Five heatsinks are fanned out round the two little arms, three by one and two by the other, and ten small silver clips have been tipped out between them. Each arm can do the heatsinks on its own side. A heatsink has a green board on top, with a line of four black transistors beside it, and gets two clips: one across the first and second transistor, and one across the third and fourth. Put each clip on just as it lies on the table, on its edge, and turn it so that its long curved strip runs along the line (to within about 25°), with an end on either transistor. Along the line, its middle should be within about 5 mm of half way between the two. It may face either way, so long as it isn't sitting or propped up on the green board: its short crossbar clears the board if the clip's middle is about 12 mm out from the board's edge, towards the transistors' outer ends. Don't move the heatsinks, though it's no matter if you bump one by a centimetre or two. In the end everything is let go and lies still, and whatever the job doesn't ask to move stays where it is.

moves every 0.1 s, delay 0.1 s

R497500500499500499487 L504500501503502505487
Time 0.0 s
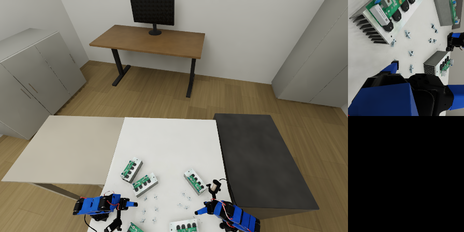C550 R539708283453585524586539531114 L461705281575566505434574510114

R494499499497500497487 L507500503506504509487
R493500499496500494477 L508500503506506511477
R493499500496500494484 L508501502506507513484
R493500499495500493477 L509501503506507513477
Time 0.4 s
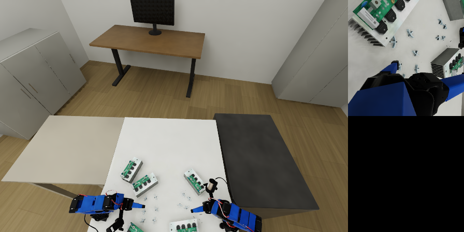C550 R537709283458589520589535530093 L462706281564576505424562521093

R491500499495500493484 L511501503505507512485
R490500500496500493477 L511502503504508513478
R489500500496500493484 L510503503504508514485
R488500499496501493477 L511504504503508514477
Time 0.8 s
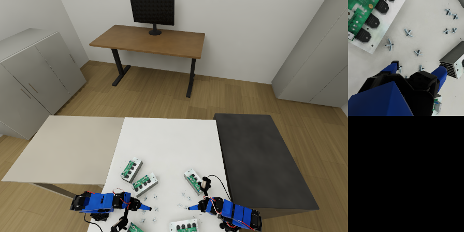C550 R534710283469594513592527529067 L466707281549587504418545535067

R487500499496501493484 L513504504503508514484
R487502499496500492479 L514504504502509513480
R487502499496500491486 L514503504502509513487
R487501499496501491492 L514503504501509513492
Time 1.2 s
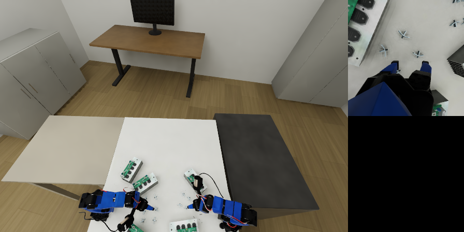C550 R529711282480598507595518527041 L471709281531595502416526548041

R488501499497501492500 L514503504501508512500
R493501499498500495500 L508502504500505507500
R494501499498500495500 L506501504500505507500
R494501499498501494500 L506502504500506509500
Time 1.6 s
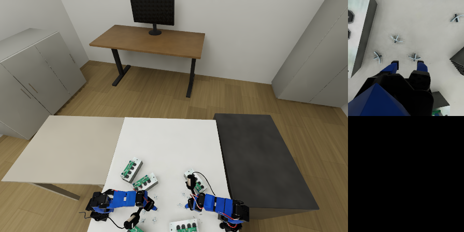C550 R525711282489599503596510527036 L476710281516599501419512558036

R494500500498501494500 L507502504500505507500
R494500500499501495500 L507501504500505507500
R494501499499500496500 L507501504499505507500
R494501499499500495500 L507501504499504507500
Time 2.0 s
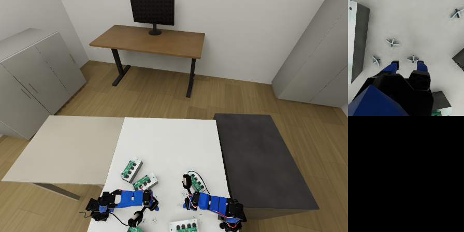C550 R522711282496600501596504526036 L478711281504600501424503565036

R495501499499501496500 L505501504499503505500
R497500500 L503501503
L500500503
L500500503
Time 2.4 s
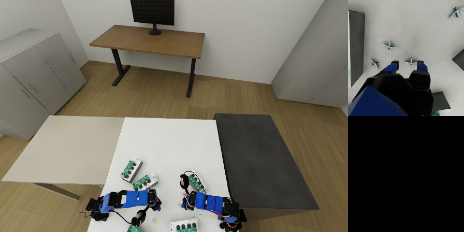C550 R521711282499600500597501526036 L480711281499600500427499568036

L500500503
L500500503
L500499502
hold
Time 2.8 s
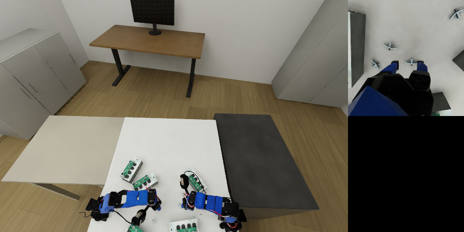C550 R521711282500600499597500526036 L480711282499600500426499568036

hold
hold
R500502499 L500502498
R500504498 L500504496
R500505497 L500505494
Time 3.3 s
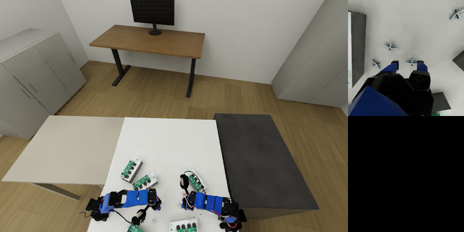C550 R521712282500600499597500525036 L480711282498600500426499568036

R499506498 L501505492
R500506498 L502505492
R501506498 L501506491
R501506498 L500506491
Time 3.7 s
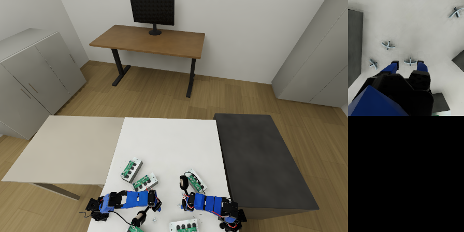C550 R520713281500600499597500525036 L480713281499600500426499567036

R501505498 L500505493
R500505499 L501506495
R500506500 L501508496
R501506500 L500509495
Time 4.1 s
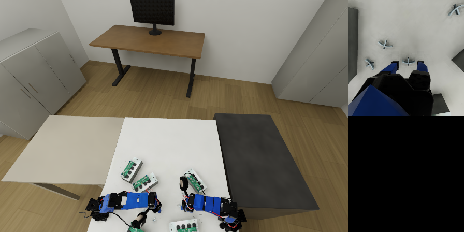C550 R520715281500600499597500525036 L480714280499600500426499567036

R501506500 L499509495
R501507500 L499510496
R501505500 L500508496
R501505500 L500507496
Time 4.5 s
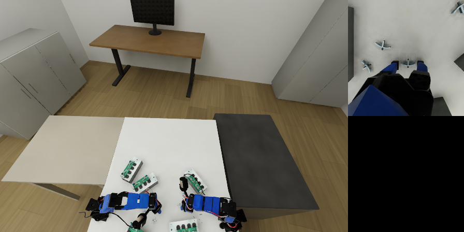C550 R520717281500600499597500525036 L480717279499600500426499567036

R500506500 L500507496
R501505500 L500506497
R501502500 L500503497
R501502500 L500502496
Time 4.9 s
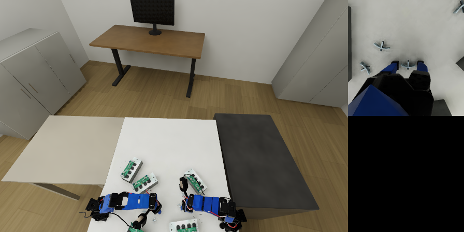C550 R520718281500600499597500525036 L480719279499600500426499567036

R501502500 L500503496
R501502500 L500503497
R502502500 L500502497
R501502500 L499502497
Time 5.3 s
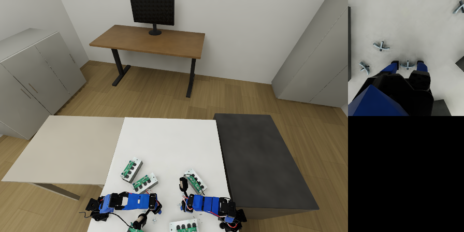C550 R520718281499600500597501525036 L480719279499600500426499567036

R501502500 L500502497
L499502499
L499502499
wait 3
R499496500500500501500 L502496500500500499500
R497491501500500502500 L504491500500500497500
R498493501 L503492500
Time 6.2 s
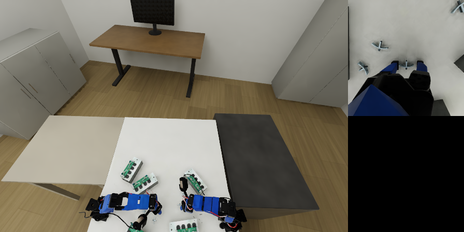C550 R520718281499600500597501525036 L481719278500600500426500567036

R497494501 L503494501
R497495500 L503494502
R498496500 L503494502
R497495501 L503494502
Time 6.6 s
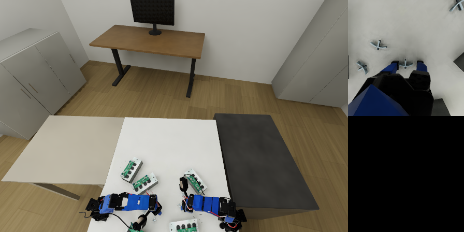C550 R520718281500600499597500525036 L481719278500600500427500568036

R496495501 L503494502
R498496500500500502495 L501495502500499499495
R498497500500500502495 L501497501500499499495
R498498501 L502497501
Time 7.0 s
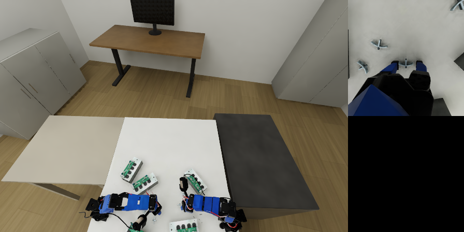C550 R520718281500600500597501525033 L481719278500600500427500568033

L501498501
L501498501
hold
R500500500500500500481 L501500500500500500481
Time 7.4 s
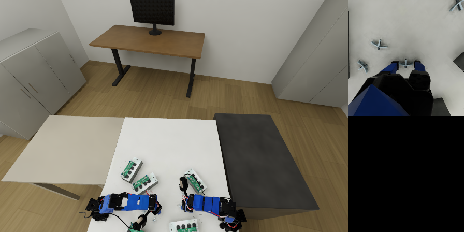C550 R520717281499600500597501525031 L481718278500600500426500568031

R500500500500500500481 L500500500500500500481
R500500500500500500487 L499501500500500501488
R500500500500500500488 L499501500500500501489
R500500500500500500488 L499501500500500500489
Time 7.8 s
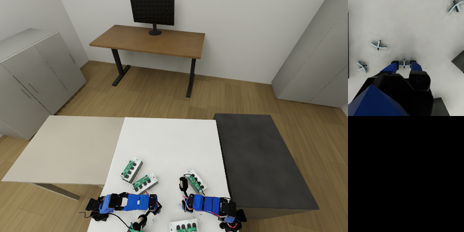C550 R520717281499600500597501525025 L481718278501600500426501568024

R500500500500500500488 L499501500500500500489
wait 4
R500495500 L500491499
R500490500 L500483498
R500483497500501501490 L496471491500497500490
R501478494500502501490 L495462483500495498490
R501473489500503501490 L492459474499496493490
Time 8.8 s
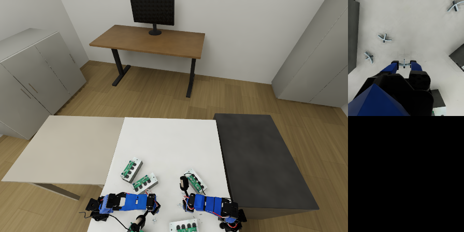C550 R520712280500600499597500524025 L479710276499600500423499564024

R502470486500504501490 L488461471498496489490
R502475483500504501490 L486471470497497490490
R503481481500503501490 L486482470496497494490
R503484482500503500490 L487485470496498494490
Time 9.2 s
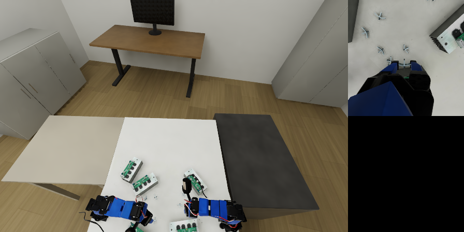C550 R521702274500600500598500519025 L475695265515599497419514557024

R503492483 L486493469496499499490
R503499481500502501490 L485502468497498503490
R504502482500503500490 L485505469498498505490
R503503490 L491504481499500503490
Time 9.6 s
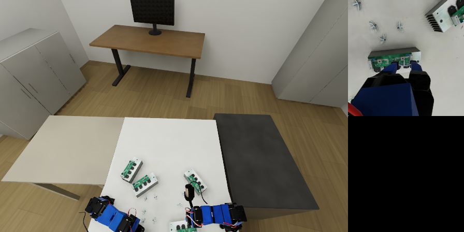C550 R522698266500600500599500514025 L469692252517598492417518552024

R501505494 L496510489501500505490
R501507494500501501490 L496517490503498508490
R501507495 L496517489504498508490
R501506496500501500490 L498511491503499506490
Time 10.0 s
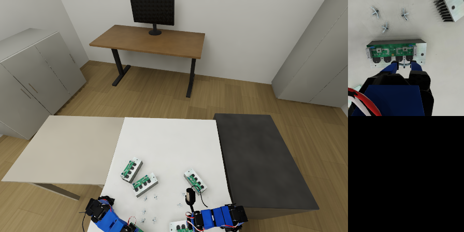C550 R523700263500600500599500513025 L466697248508600495414509550024

R501505497 L499510495502500504490
R500505499 L499510498502500504490
R500505500500500499490 L499510499502500504490
R500505500 L499509499502500504490
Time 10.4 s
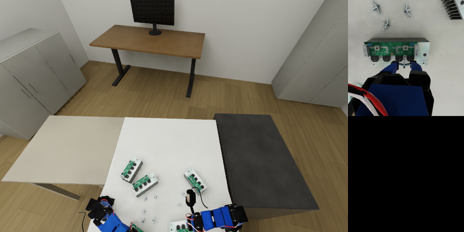C550 R523702263500600500599500512025 L466701247502600498413503549024

R500505499 L499508498502500503490
R501506499 L499508498
R501506500 L500507498
R501504500 L501505498
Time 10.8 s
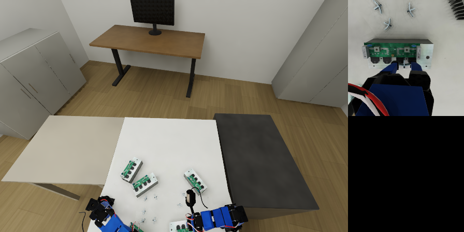C550 R523703263500600500599500512025 L466703247499600500412499548024

R500503500 L499503498
R500502499500500499514 L500502498500501500514
R500502499500500499507 L500503498500501500508
L499502498
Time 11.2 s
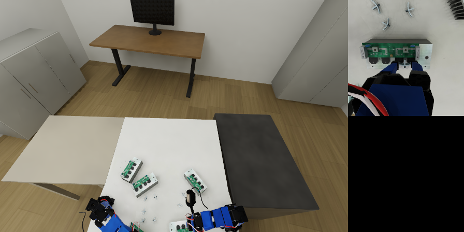C550 R523704263500600500599500512029 L466703247500600500412500548029

R501502500 L499502499
L500502499
hold
hold
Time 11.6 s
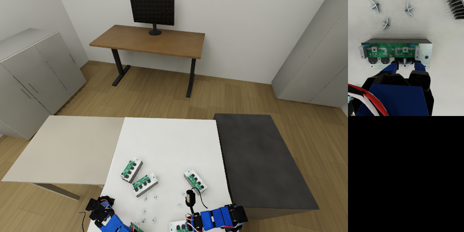C550 R523704263500600500599500512031 L466704246500600500412500548032

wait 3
R500492502 L499491500499502498500
R500483504500500502500 L499482500497504495500
R494484513500504501500 L499483503498510495500
R487489521500507500500 L499487506499514496500
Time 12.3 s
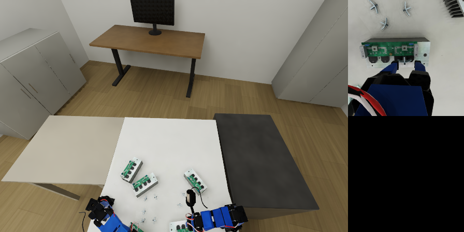C550 R523701264501600500599499511031 L466701246503600498415504553032

R483498527500507501500 L499489507499514497500
R482503529500507502500 L500488506499513496500
R486504523500505502500 L500490506499508496500
R487511520500505502504 L500490507499509496500
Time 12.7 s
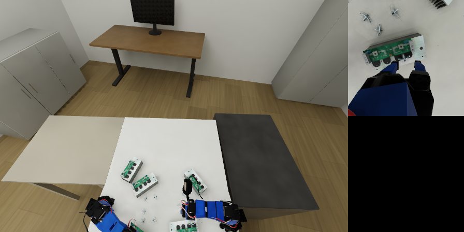C550 R518701274501600499600499499031 L466697247509599494429510570032

R487520522500507502500 L500488508499512495500
R491516517500505501500 L500490507499508496500
R493514513500505501500 L499490509500510496500
R492518515500508501500 L498489514501514495500
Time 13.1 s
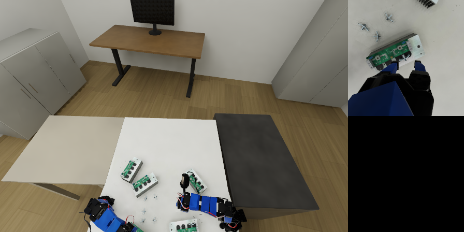C550 R514708281500600499600500490034 L466693248514599492443515580032

R495511510500506500500 L498490517502514495500
R497501504 L497493518503514496500
R498498502 L497496518504515497500
R499498501 L497496518505515497500
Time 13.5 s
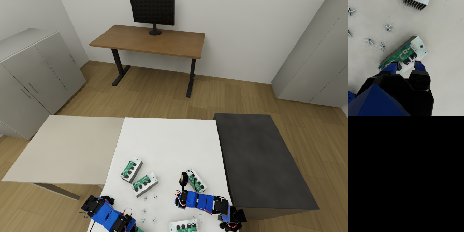C550 R512712284500600499599500485035 L466691254519598491465515592032

L497497518505514498500
R499499502 L497498518505514498500
R500499501 L496500518505514500500
L496501518505514501500
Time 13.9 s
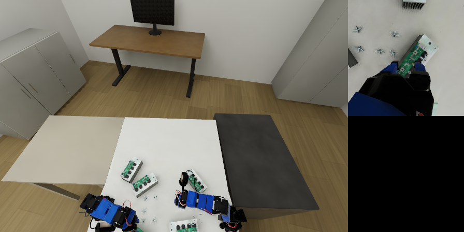C550 R512712285499600500599501485035 L465690260520598493489509599032

L496506517506514504500
L495510516505514507500
L496512513505515508500
L496512511504515509500
